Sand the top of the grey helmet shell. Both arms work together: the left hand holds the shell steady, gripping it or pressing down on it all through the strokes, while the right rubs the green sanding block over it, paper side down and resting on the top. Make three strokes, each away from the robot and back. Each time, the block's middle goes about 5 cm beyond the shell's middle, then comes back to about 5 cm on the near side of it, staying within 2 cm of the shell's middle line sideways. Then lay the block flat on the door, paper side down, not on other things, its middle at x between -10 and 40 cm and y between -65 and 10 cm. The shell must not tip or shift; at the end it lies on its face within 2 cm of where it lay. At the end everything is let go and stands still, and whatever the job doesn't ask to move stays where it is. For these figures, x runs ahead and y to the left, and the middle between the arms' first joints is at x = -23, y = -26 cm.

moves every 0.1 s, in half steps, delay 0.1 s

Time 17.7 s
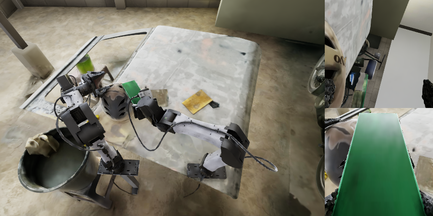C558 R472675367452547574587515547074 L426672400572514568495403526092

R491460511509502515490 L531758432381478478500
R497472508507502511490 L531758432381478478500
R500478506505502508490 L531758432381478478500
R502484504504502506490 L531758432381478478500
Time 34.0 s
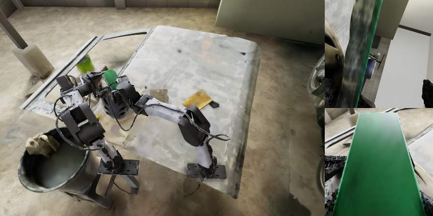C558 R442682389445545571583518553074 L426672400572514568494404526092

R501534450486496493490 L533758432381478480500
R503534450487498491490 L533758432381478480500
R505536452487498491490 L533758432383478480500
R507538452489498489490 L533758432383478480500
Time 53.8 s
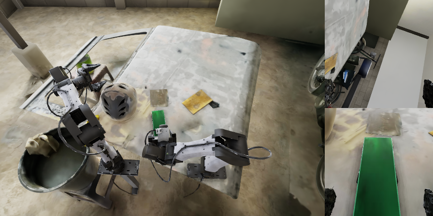C558 R499711343490548587599499512094 L425660400572515568491405530093

hold
hold
hold
hold
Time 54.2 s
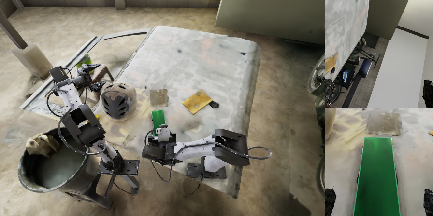C558 R499711343490548587599499512094 L425660400572515568491405530093

done
